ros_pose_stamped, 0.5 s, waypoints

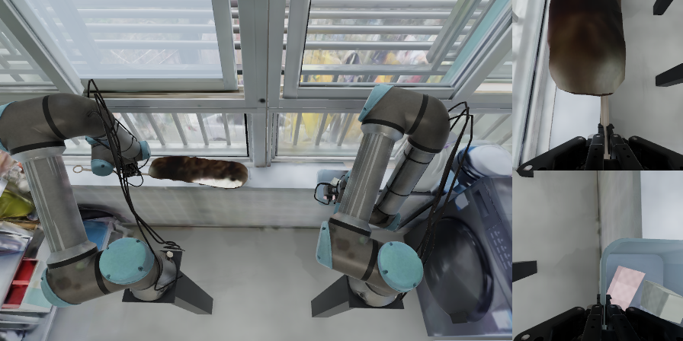R 397 -346 93, 14 0 -99, 99 -4 14, 4. L 515 612 133, 2 -18 -98, -100 -6 -1, 6. Camera -171 -5 1310, 52 3 -86, 3 -100 -2
right_pose: {position: {x: 0.3968, y: -0.3463, z: 0.0932}, orientation: {x: 0.721, y: 0.689, z: 0.051, w: 0.052}}
right_gripper: {position: 0.0043}
left_pose: {position: {x: 0.5150, y: 0.6123, z: 0.1325}, orientation: {x: 0.725, y: -0.683, z: 0.067, w: 0.060}}
left_gripper: {position: 0.0062}

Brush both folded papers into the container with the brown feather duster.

right_pose: {position: {x: 0.4180, y: -0.3592, z: 0.0935}, orientation: {x: 0.717, y: 0.693, z: 0.050, w: 0.053}}
right_gripper: {position: 0.0000}
left_pose: {position: {x: 0.5215, y: 0.6500, z: 0.1100}, orientation: {x: 0.728, y: -0.680, z: 0.066, w: 0.064}}
left_gripper: {position: 0.0002}
